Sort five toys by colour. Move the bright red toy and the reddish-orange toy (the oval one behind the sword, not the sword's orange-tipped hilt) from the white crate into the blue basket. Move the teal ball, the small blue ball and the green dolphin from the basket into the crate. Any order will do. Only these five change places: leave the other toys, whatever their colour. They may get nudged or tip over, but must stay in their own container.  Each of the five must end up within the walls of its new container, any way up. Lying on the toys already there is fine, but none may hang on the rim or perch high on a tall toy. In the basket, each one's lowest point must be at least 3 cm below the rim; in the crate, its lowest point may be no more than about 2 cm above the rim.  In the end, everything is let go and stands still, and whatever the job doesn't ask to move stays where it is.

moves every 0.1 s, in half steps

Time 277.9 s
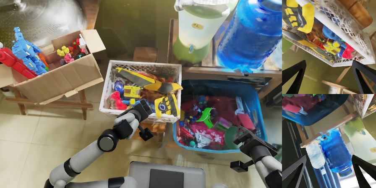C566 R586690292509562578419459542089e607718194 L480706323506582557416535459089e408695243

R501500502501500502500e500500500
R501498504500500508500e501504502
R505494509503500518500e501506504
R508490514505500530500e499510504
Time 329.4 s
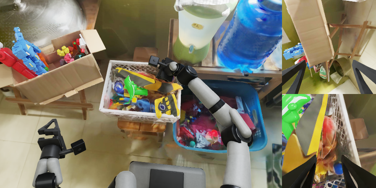C566 R505722378450581530533485593048e571681286 L408677297482547587494587452089e425733209

R503516516499504511500
R502512514498502509500
R502508514498502509500
R500502506
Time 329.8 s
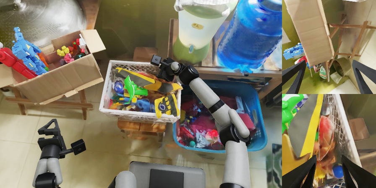C566 R506725380447579531535488593048e570684286 L408677297482547587494587452089e425733209

R500502506
R500502508500502506500
R501504510500502506500
R501508510498502507500
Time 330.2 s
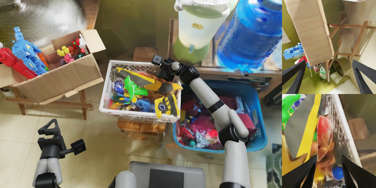C566 R507727382446578531537489592048e570685287 L408677297482547587494587452089e425733209

R500502506
R498496501
R496494499
R498494501
R498494501
R496494501
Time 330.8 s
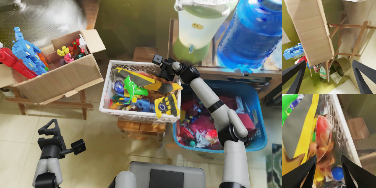C566 R507727382445578531538490592048e570685287 L408677297482547587494587452089e425733209

R498496499
R498498499
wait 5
R498506501
R494514502498500501500
R486534502494500502500
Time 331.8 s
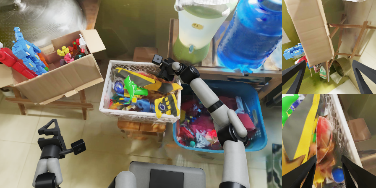C566 R506729382444577530537491592048e569686287 L408677297482547587494587452089e425733209

R480548502490500501500
R477558499488500502500
R470556499490500501500
R470552499
